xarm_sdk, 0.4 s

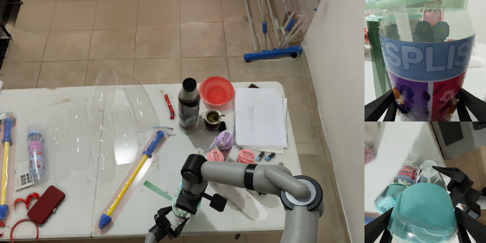R 317 11 274, -1 0 -100, -92 40 1, 65. L 316 48 103, 66 -75 -7, -75 -66 -1, 65. Camera 20 31 1354, 48 1 -88, 0 -100 -1
right.set_servo_cartesian([317.2, 10.7, 273.9, 179.4, -0.4, -113.7])
right.set_gripper_position(618)
left.set_servo_cartesian([315.8, 47.9, 103.1, -175.0, -86.1, -53.8])
left.set_gripper_position(610)

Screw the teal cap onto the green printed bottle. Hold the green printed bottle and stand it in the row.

right.set_servo_cartesian([317.0, 37.0, 276.6, 179.8, -0.4, -113.8])
right.set_gripper_position(281)
left.set_servo_cartesian([304.7, 25.4, 98.5, -181.9, -85.9, -47.4])
left.set_gripper_position(280)
